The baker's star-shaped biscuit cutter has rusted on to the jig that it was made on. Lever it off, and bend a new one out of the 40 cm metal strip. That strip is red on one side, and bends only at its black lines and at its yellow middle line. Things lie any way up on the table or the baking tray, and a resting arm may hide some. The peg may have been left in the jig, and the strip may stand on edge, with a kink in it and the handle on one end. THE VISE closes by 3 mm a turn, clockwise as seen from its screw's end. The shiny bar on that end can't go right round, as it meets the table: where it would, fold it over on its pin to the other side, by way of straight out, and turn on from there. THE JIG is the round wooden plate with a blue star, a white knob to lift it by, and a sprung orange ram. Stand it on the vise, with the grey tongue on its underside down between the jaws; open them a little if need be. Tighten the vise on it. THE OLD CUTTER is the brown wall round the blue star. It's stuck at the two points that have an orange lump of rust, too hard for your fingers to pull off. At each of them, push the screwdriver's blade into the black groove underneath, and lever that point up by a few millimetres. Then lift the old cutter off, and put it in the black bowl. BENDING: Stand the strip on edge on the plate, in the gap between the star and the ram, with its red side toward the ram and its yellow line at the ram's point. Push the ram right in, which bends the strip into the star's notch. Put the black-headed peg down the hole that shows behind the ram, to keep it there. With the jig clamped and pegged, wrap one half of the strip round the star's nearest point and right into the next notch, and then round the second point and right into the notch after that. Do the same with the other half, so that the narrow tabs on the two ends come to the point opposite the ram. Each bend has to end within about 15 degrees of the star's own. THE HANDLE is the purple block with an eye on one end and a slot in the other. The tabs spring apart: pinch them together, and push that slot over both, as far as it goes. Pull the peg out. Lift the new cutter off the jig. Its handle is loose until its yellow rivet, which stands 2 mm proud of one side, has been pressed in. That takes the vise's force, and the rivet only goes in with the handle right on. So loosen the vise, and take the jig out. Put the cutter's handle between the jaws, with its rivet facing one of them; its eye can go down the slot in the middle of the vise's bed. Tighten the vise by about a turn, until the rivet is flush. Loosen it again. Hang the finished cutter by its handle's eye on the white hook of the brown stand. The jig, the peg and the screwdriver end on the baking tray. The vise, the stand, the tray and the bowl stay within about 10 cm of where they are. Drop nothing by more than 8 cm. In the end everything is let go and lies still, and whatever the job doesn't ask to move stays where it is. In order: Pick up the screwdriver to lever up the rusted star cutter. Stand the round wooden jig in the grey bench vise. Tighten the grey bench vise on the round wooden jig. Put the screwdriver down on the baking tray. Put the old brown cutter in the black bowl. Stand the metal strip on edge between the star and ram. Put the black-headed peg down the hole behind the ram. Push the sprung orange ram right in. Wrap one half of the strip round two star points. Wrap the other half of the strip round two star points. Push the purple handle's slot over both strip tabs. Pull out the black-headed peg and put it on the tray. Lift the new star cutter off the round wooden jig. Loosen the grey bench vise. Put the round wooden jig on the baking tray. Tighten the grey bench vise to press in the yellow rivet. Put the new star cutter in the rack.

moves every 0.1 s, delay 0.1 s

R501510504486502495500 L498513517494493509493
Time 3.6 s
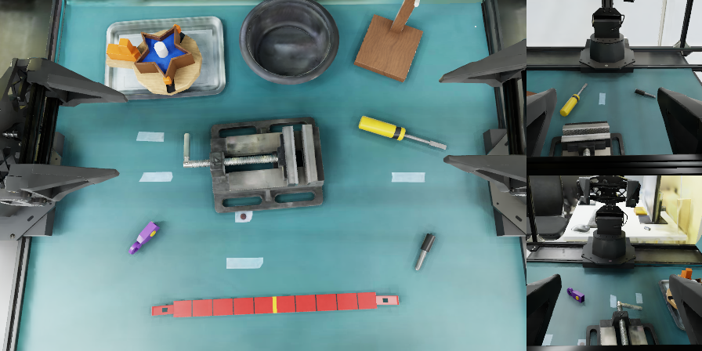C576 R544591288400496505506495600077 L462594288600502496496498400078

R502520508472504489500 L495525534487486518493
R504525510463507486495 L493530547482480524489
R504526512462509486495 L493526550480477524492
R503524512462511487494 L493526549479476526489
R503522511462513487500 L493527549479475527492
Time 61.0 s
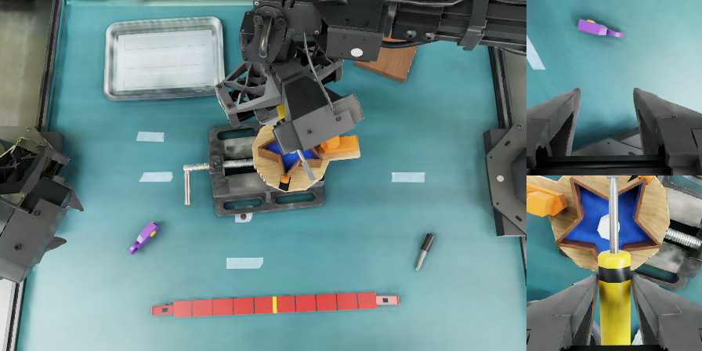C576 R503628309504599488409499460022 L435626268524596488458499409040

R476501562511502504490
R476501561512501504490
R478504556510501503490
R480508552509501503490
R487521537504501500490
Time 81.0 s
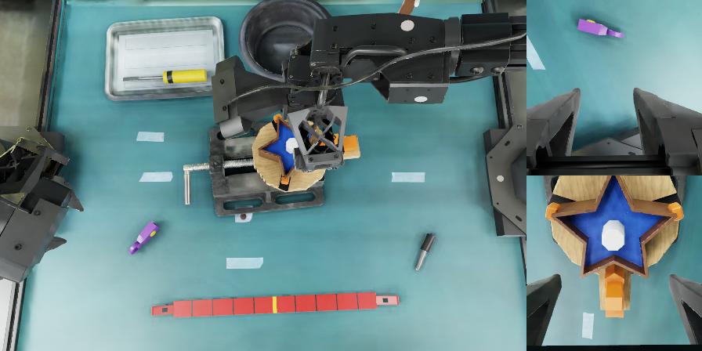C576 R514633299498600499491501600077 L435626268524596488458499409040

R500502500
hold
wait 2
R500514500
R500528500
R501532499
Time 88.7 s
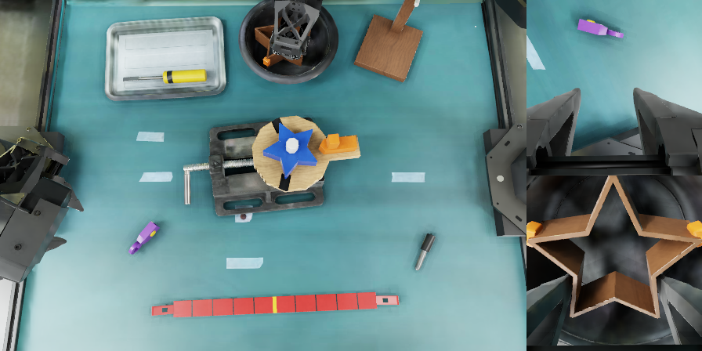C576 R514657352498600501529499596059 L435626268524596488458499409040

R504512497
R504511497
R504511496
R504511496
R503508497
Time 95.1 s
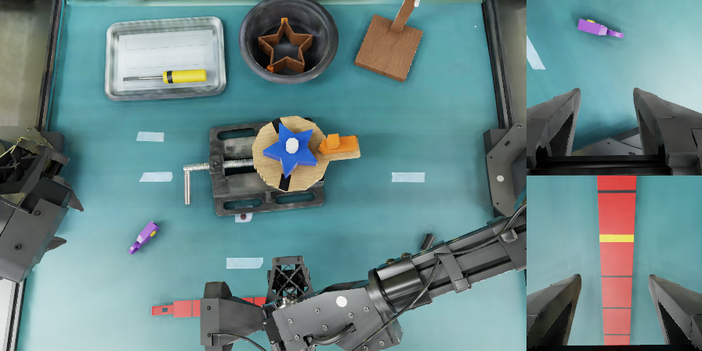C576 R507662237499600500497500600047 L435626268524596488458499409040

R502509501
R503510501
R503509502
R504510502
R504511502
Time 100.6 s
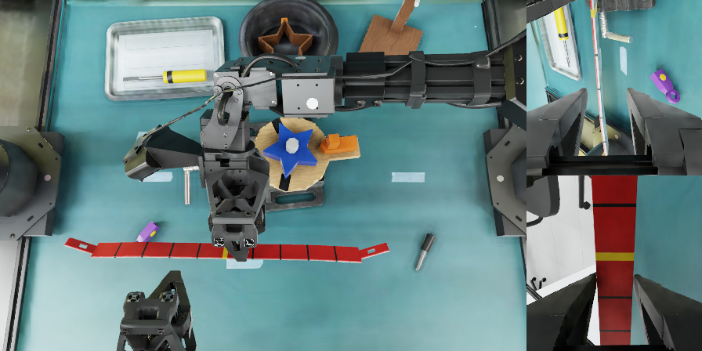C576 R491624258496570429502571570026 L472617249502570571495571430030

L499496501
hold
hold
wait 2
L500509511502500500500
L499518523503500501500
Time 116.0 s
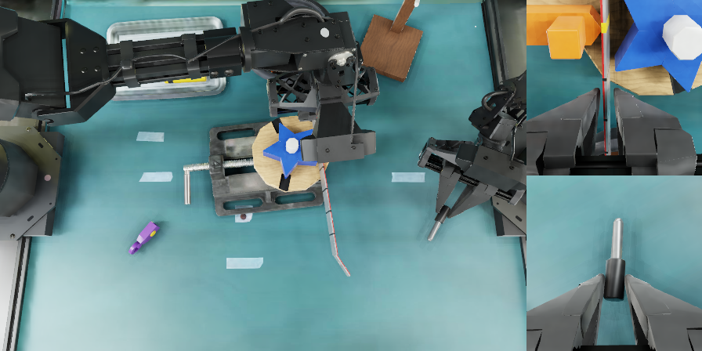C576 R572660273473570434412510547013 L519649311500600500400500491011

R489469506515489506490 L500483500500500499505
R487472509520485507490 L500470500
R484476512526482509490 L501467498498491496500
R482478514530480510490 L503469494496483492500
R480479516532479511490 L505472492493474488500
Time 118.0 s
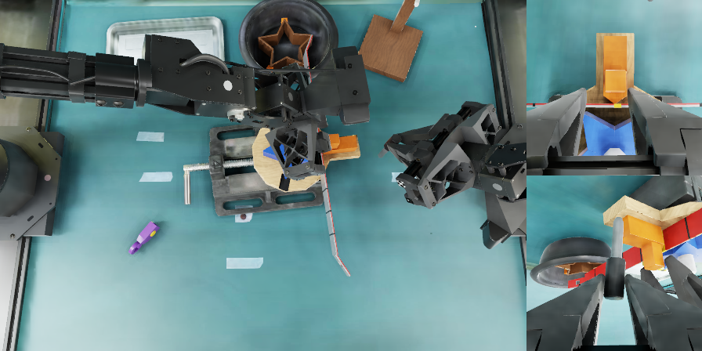C576 R542632297448575542431492428013 L524643301556583505509499400031

R484505514509494503490 L509502498
R489503510506495502490 L507499498
R493501505503497501490 L506497499
R496500504 L505497499
R497499502 L504498499
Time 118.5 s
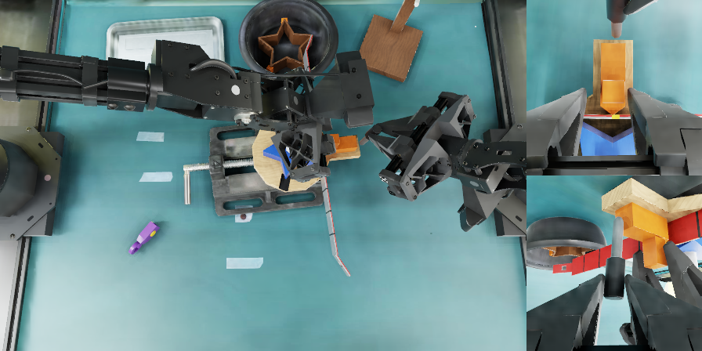C576 R538634300444570544435497424013 L526644300556583504509499400031

R498498502 L505497499
R498499502 L504498499
R498498502 L502499499
R498499501 L501499498
hold
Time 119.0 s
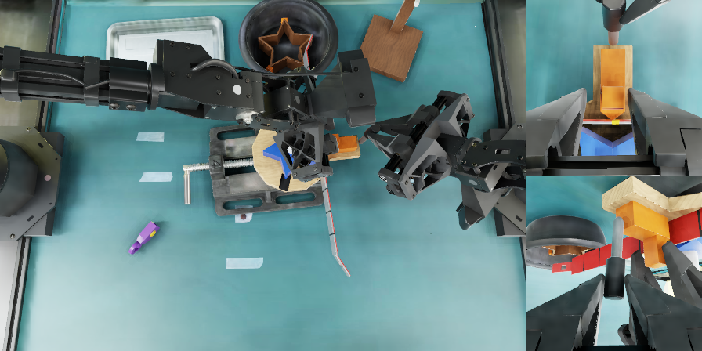C576 R538634301444570545435497424013 L527643301557582504509499400031

hold
hold
L500500498
L501500497
L501500497500500500492
L501500496500500500492
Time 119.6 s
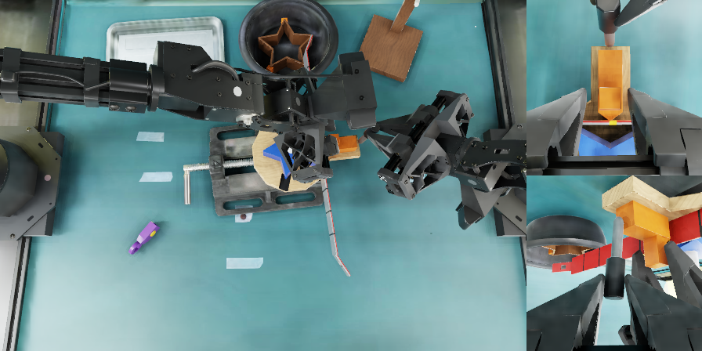C576 R538634301444570545435497424013 L527643300557582504508499400030

L501500498500500500471
L500501499500500500475
L500500500500500500485
L500500500500500500485
L500500500500500500485
L501500500
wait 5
L497500499
L495500499
L493501499
L491500498
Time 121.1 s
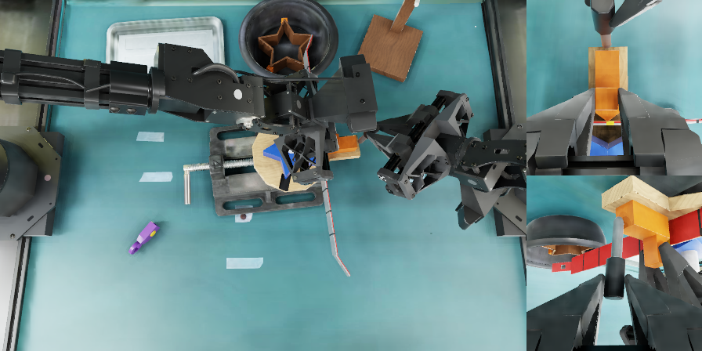C576 R538634301444570545435497424013 L527643299557582504508500400016

L488500498
L486500498
R499500500501500498490 L486500498
R497501499502500495490 L486500498
R496502499502500493490 L484500498
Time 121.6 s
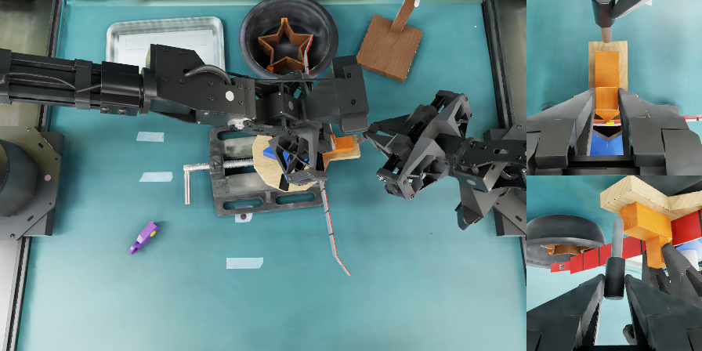C576 R537634301445570545435499424013 L525643299559581504508500400016

R496502498502500492490 L484500497
R498502498501500495490 L486500498
R499501498 L489500498
L490500498
L491499498
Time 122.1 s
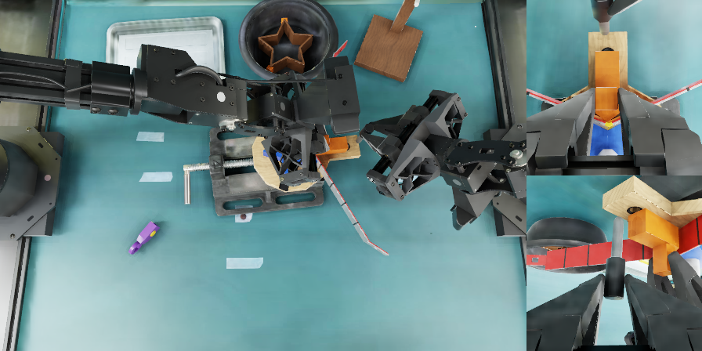C576 R536634301450573546435504424013 L523643299559581504508500400016

L491500498
R501501498 L491499498
L491500498
L491500499
L491499498
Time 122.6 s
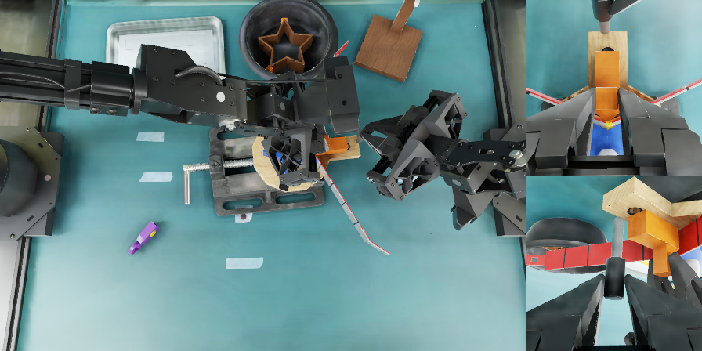C576 R536635301450573546435504424013 L523643299559581504508500400016

L491499498
L491499498
L491499498
L491500498
R498501499 L490499498
R496502499500500499490 L488500498
R495503499 L488500498
R495503499500499499490 L489499498
R496503499 L490500498
R496503500 L490500499
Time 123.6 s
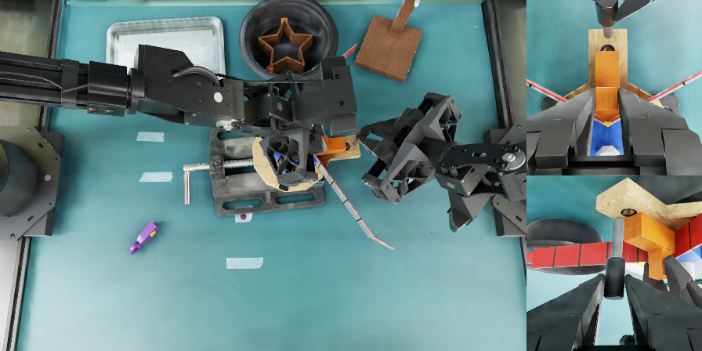C576 R535635300451574546436505423013 L522643299559581504508500400016

R495502500 L490499498
R495503501 L490500498
R496502501 L490500498
R496502501 L490500498
R497501502 L490500498
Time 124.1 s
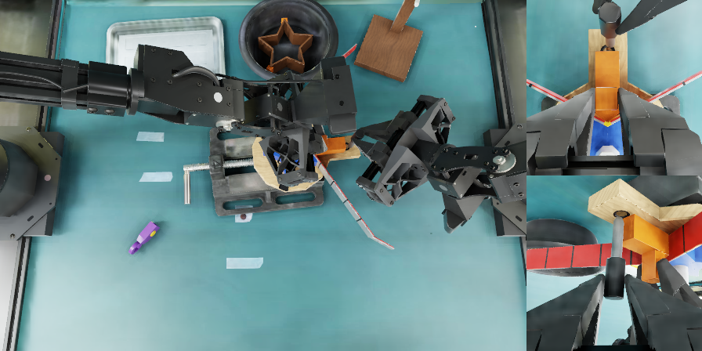C576 R533636299451574546437506423013 L522643299559581504508500400016

R499501502 L490500499
R500501502 L490500498
R500501502 L490500498
R500501502 L490500498
R500501502 L490500499
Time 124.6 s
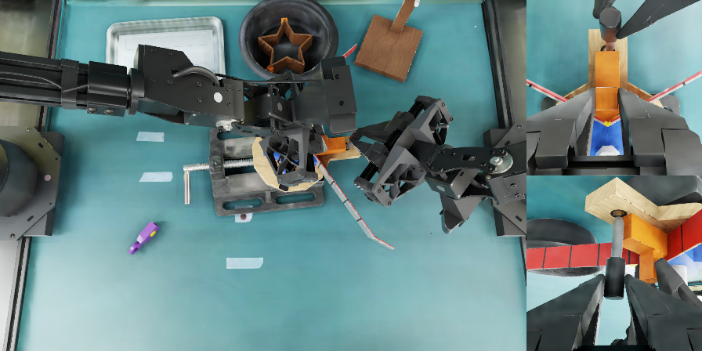C576 R532636299451574546437505423013 L522643299559581504508500400016

R500501502 L490500498
L490500498
L490500499
R500501502500501499490 L490500499
R500501502 L490500498
R499501502500501498490 L490500498
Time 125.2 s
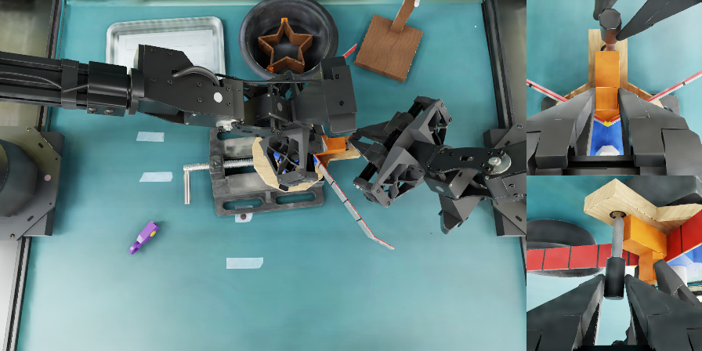C576 R532637299451574546436505423013 L522643299559581504508500400016

R499500502 L490500498
R498501501 L490500498
R499501501 L490500498
R499502501 L491499498
R500503501 L491500498
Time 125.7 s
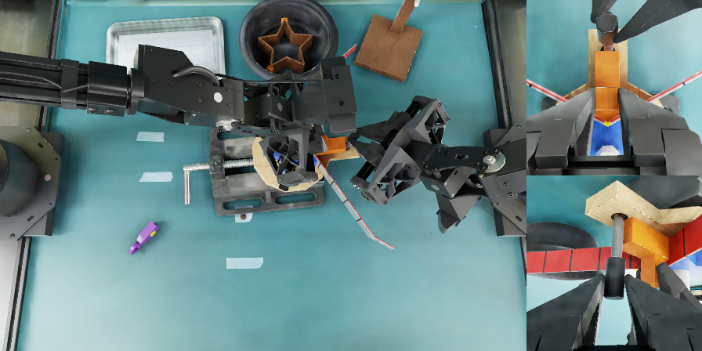C576 R532637300452575546436506423013 L522643299559581504508500400016

R500503501 L490500498
R500504501 L490500498
R500503501 L491500498
R501502501 L490500498
R502502501 L490500498
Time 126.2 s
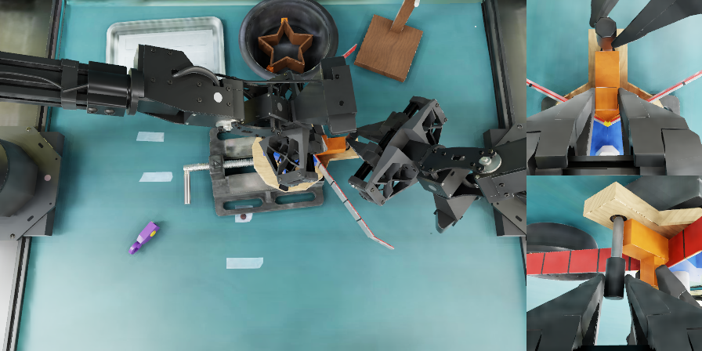C576 R531638300452575546436506423013 L522643299559581504508500400016

L490500499
L491500498
L491500498
R502502501 L490500499
R502501500 L490500498
L491499498
R501503500500500499490 L491500498
R500504500 L491499498
R501506500 L490500499
R501507499 L490500498
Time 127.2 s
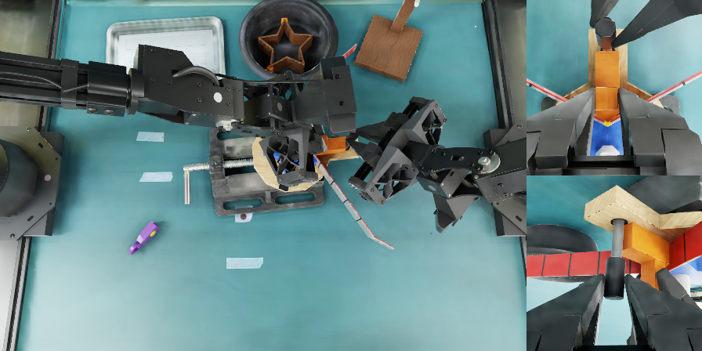C576 R532639300452575546436506423013 L522643299559581504508500400016

R501507500 L491499498
R501507500 L491500498
R501505500 L490500499
R501503500 L491500498
R501502499 L490500499
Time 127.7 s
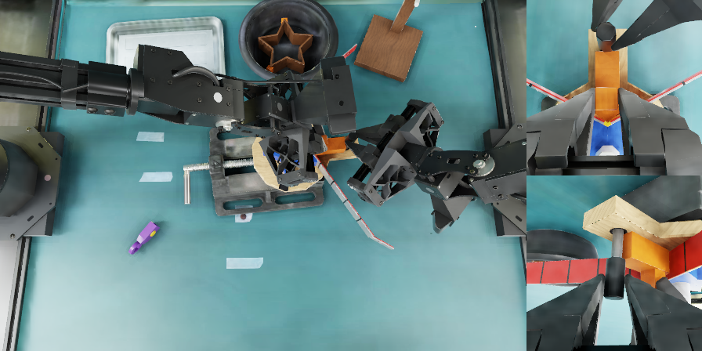C576 R532641300452575546436506423013 L522643299559581504508500400016

R501502499 L491500498
R501502500 L491500498
R501502500 L491500498
R501502500 L490500499
L491500498
L490500499
L491500498
L493500498
L496500499
L498501499
L500500499
L500500500500500502514
hold
L498499499500500501516
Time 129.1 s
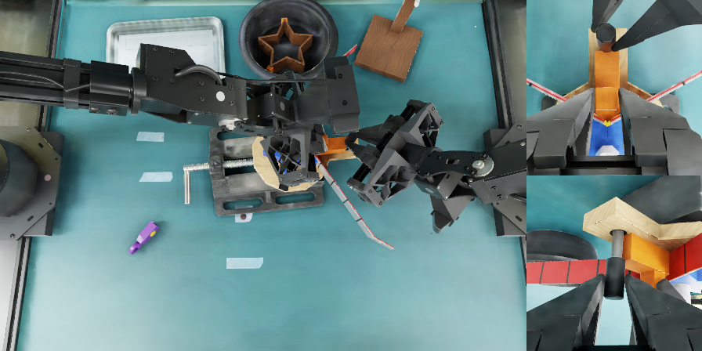C576 R532641300452575546436506423013 L522643299558582504508500400022

L497498500500500500507
R501500500500500499514 L487487499
L477478498
R501500500500500499514 L465471496
R499498499500499500505 L459471494500500497500
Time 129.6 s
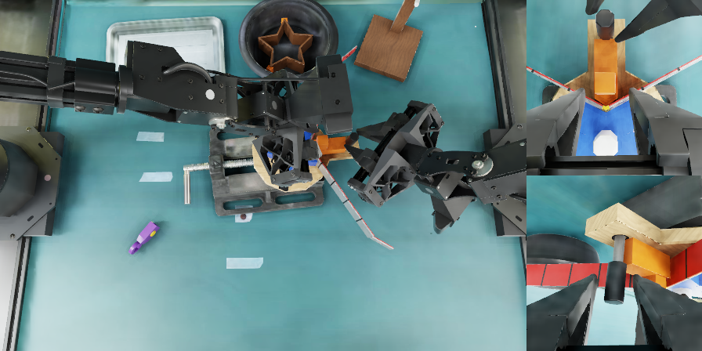C576 R532642300453576546436507424026 L518640298557582504507500400033

R506486492500501501500 L448481491500501493500
R514474485499503501500 L439489487501503490500
R512474480494514503500 L434492486501504487500
R506481481488525504500 L433495485501504486500
R500488484485533505494 L433498486501504485500
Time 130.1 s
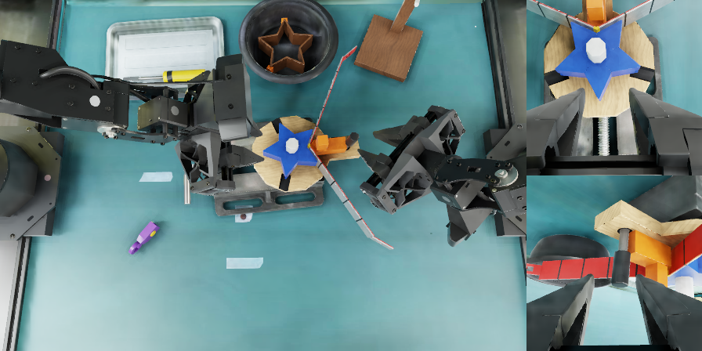C576 R537637296459577548427504431029 L495632294568573503504500400033

R497493486483537505494 L432500485501504484500
R495496486482540505492 L432502485500504482500
R494497486482541505495 L433503485500505480500
R494498487481542505493 L438506484498505480500
R494499489481543505495 L443508484495503480500
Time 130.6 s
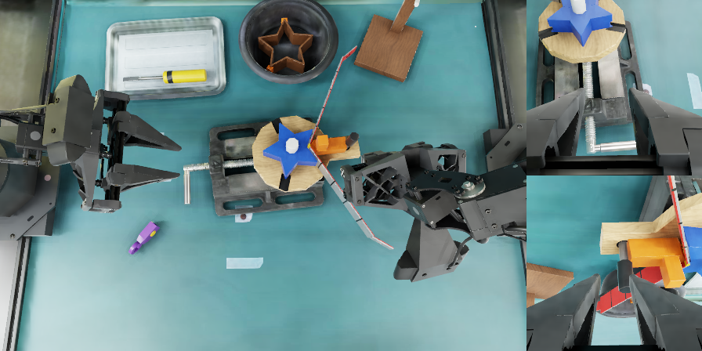C576 R537636290482587545402487486019 L467627288587549497497499400033

R493498489480544506493 L458515481487500486500
R492498489480544506495 L472519480479497491500
R491497488480543506495 L481523479478496498500
R491497488480543506500 L484524481480496501500
R491498488481542506500 L485527482486495505500
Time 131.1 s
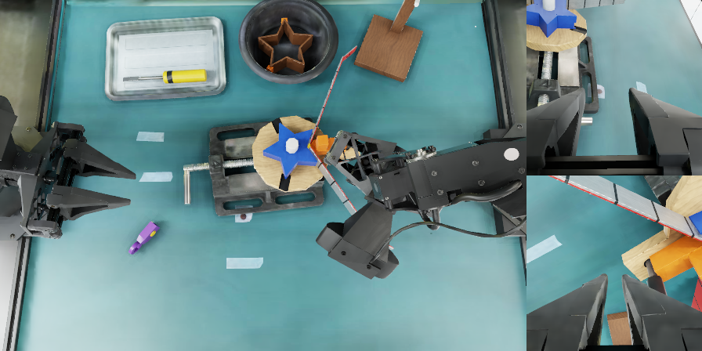C576 R536638286500597525417487554008 L453629279596527488495475403033

R491499488482541506500 L484527483491495507500
R491505490484534505493 L484527483499494509500
R490510491487528505493 L484526485505493510500
R488518492492517504500 L486523485512487511500
R488525491496507503500 L487520486516482511500
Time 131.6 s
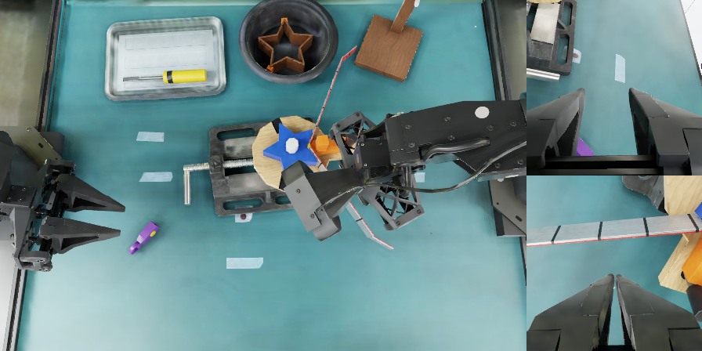C576 R534643282502600501459500591000 L447637269593535495508466406033

R477516487498502502500 L486520486521472511500
R466505481 L486519488523463511500
R455497483499500503500 L486517490517456513500
R451494487499500504500 L486516492511452514500
R453493500499500503500 L489513496506462511500
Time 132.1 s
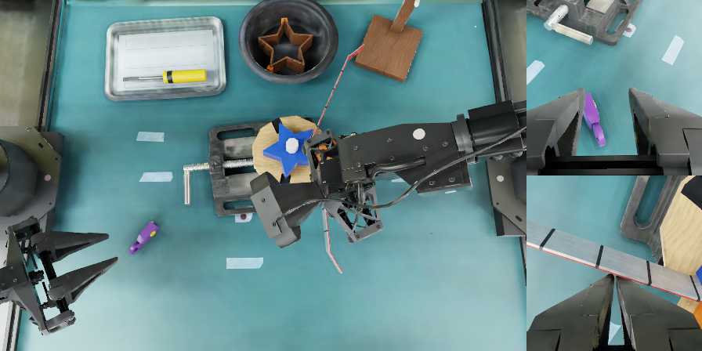C576 R524649279503600501460501592000 L441642261578544545554491416033

R455492509499500503500 L492510500505472508500
R464491517499500504500 L495507504504486505500
R470489524499502504500 L498504506504494503500
R483476516499502504500 L500503507503498501500
R492462505499502504500 L500503507503499501500
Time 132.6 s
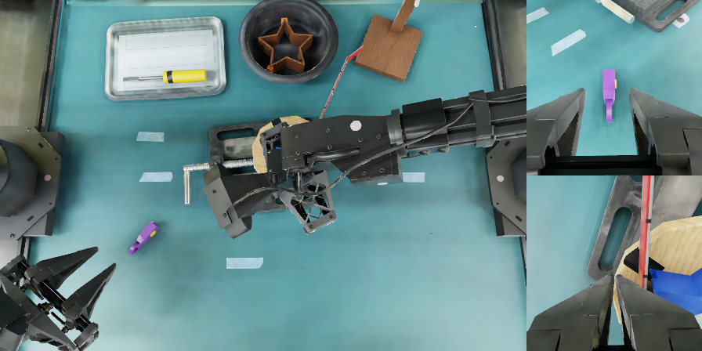C576 R511649283504600500460501592000 L439644258557548567577499436033

R496461503502501505514 L500502507503499501500
R496460506504500508512 L500502507503499501500
R497468508506500509528 L500502506
R497474509507500510520 L499502505
R499481509508500509530 L499501504
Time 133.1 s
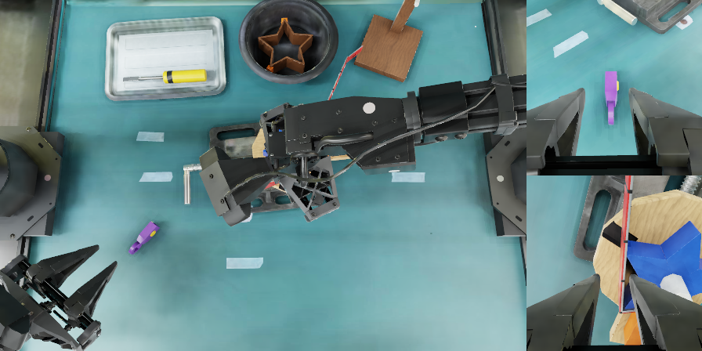C576 R511641287502600506461495592025 L439645259556548568577500437033

R500484508509499509521 L499501503
R500486508509499509530
R500486510509499509521
R497493514508501508519
R495499521507502508511
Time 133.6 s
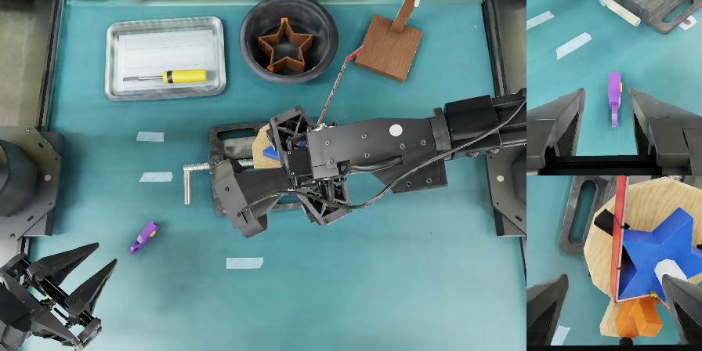C576 R513641288495598518458482589068 L438645260556547569577501437033

R493509524505502507507
R491519529503503505500
R492516530503503503492
R496509533502505501492
R501504533502507500484
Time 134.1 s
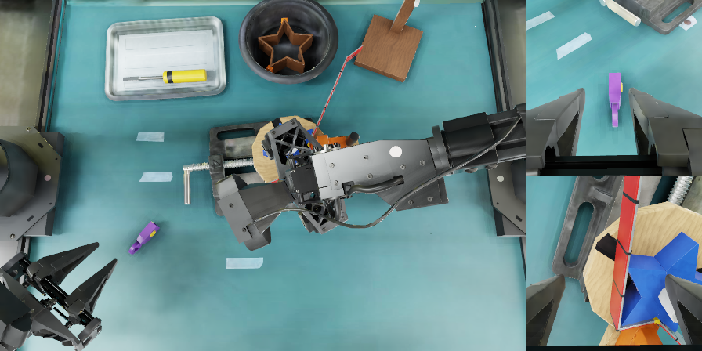C576 R510646287487597521456475586069 L438645260556547569577501437033

R503502531501508499489
R504503530501508499487
R505504529500508498492
R505504529500508498488
R505504528500509498492
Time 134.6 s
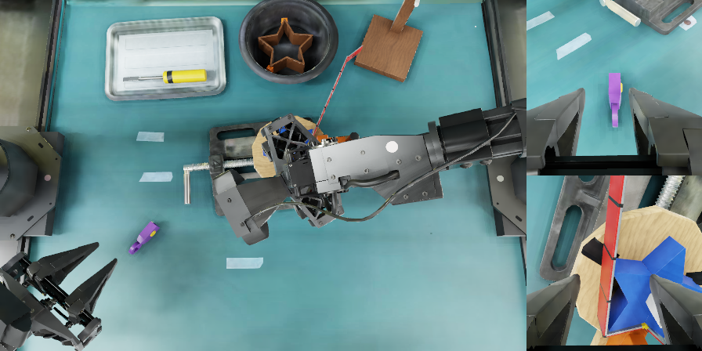C576 R509646289486596522455474585047 L438645260556547569577501436033

R506505528500509498488
R506505528500509498492
R507505527500509498495
R507506526500509497500
R507505525500508497500
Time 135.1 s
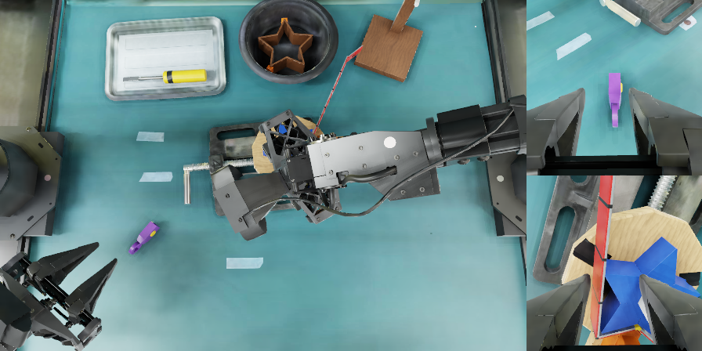C576 R508646290485596522456473585034 L438645260556547569577501436033

R507504525500508498500
R507505525500508497500
R507505525500508497500
R507505525500508497500
R507504525500508498500
R508505525500508497500
R508506525500508497500
R507505525500508498500
R507504525500508498500
R508505525500508497500
R507502521500508497500
R505498518500508498500
R505495514500508498500
R504492512500508498500
R504484511500507498510
R503480511500506499510
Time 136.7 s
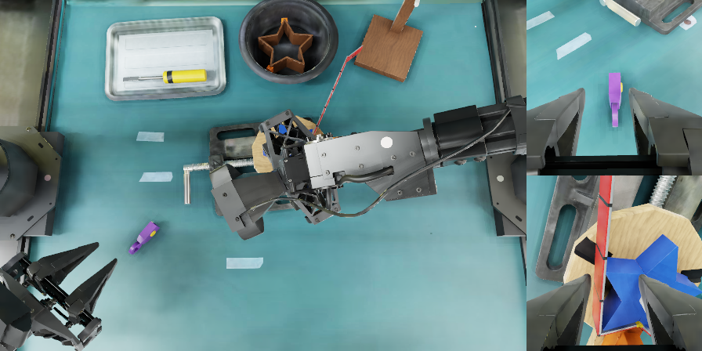C576 R508645290488597522457475587035 L438645260556547569577501436033

R502477512500506500517
R501475514501505502512
R501476514501504503515
R502478515501504504510
R503481515501505504514
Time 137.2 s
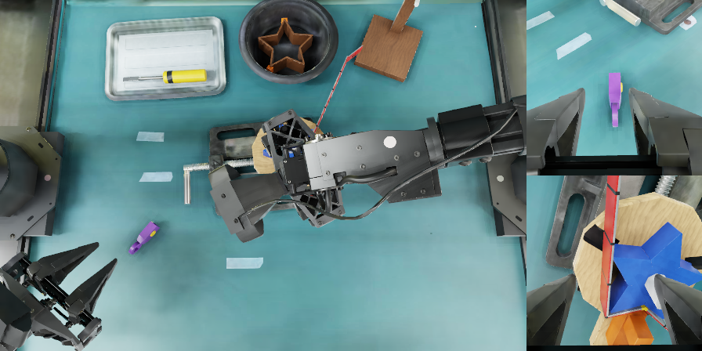C576 R510642289492597522457477587058 L438645260556547569577501436033

R504483515501505503510
R505485514501504503513
R503485506500502504509
R500485501499501504505
R498486500499501504500
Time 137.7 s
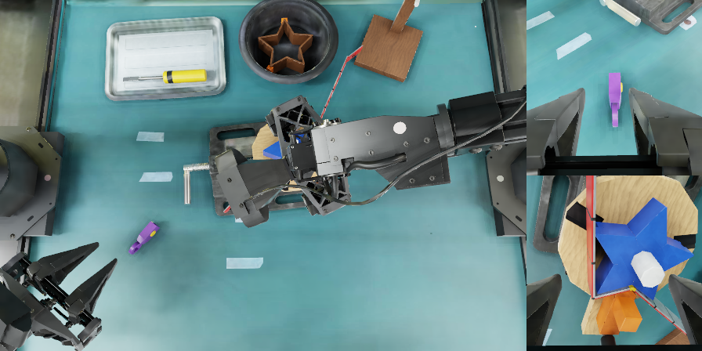C576 R513641293494597524460476588076 L438645260556547569577501436033

R497487499499501504500
R497486499499501505500
R497486499499501505500
R497489500499501504500
R498494500
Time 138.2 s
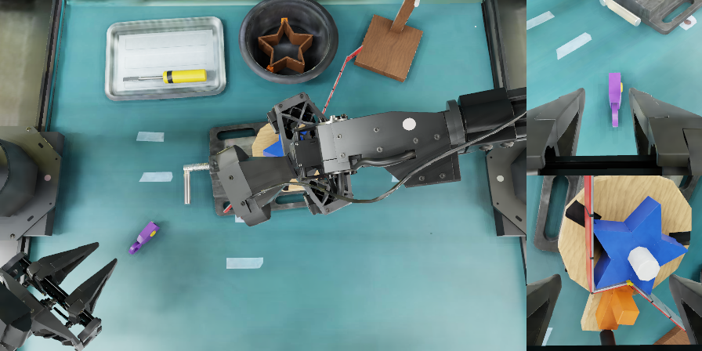C576 R513638292491597523461475589077 L438645260556547569577501436033

R498497501
R498498501
R498498501
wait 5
R498508503
R497517504
R498525506
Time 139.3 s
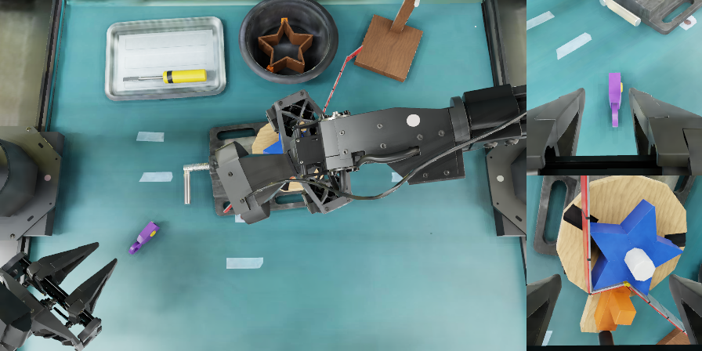C576 R511637293488597523462474589077 L438645260556547569577501436033

R501533508
R503527506501500497489
R504520504501499496489
R504514502501499497483
R504513503501499497488
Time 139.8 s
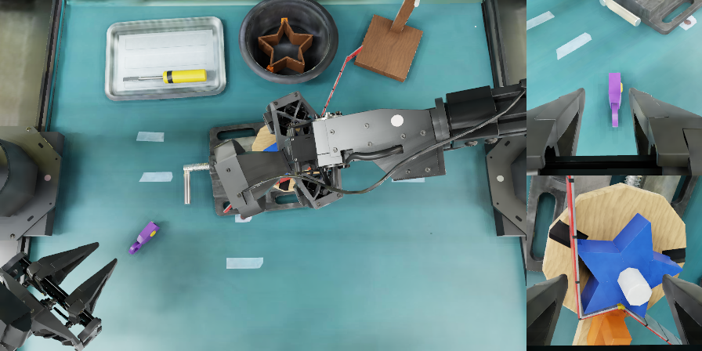C576 R510643295487596523463474589064 L438645260556547569577501436033

R504512503500499497486
R504512505501500496491
R503512507501500497487
R503514507501500497488
R502514507501500497483
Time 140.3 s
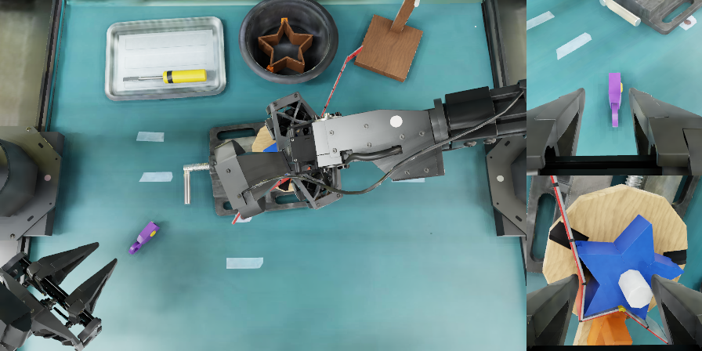C576 R509644295486596523463473589047 L438645260556547569577501436033

R503514507500500496487
R504514506500500496488
R503514505500501497490
R504514505500502497491
R504515505500502496491
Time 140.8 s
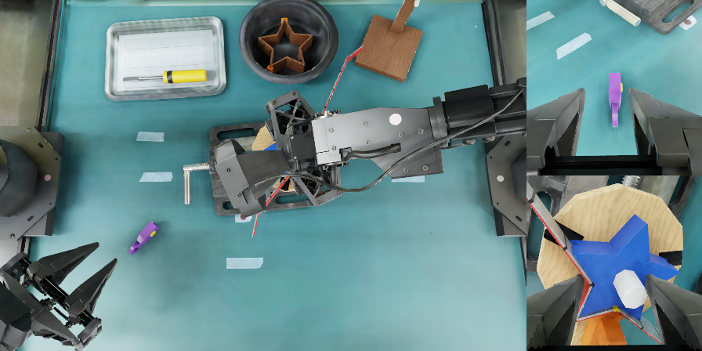C576 R509644296486596523461473588043 L438645260556547569577501436033

R504515505500502496490
R503514505500502497490
R503514505500501497490
R504514505500502497490
R503514505500502497490
R503514504500502497490
R503514505500502497490
R504514504500502497490
R503514504500502497490
R504512504500502497514
R504509503500502497500
R504506502500501497512
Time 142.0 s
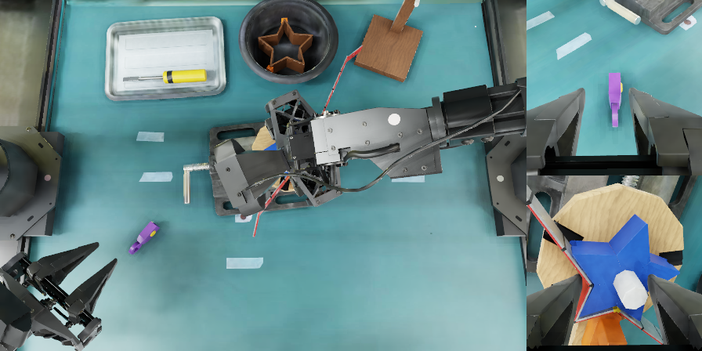C576 R509644296487596523462473589050 L438645260556547569577501436033

R504503498500500497500
R505489494
R506475491
R502473484497509499492
R498478477495519501492
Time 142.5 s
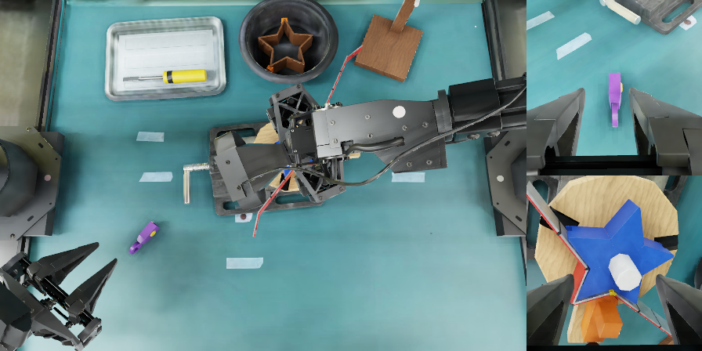C576 R511640296490597524465474590056 L438645260556547569577501436033

R494490470493531501482
R492500467491538500486
R491508466490541499478
R490510465490542500485
R490510466490542500479
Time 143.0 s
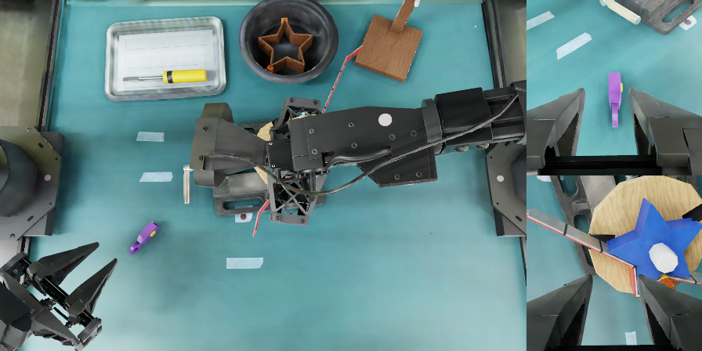C576 R507634285496599515522486597028 L438645260556547569577501436033

R490510465489542500486
R491515469491536499483
R492518472492531499489
R495530483495517499500
R496538491498505499500
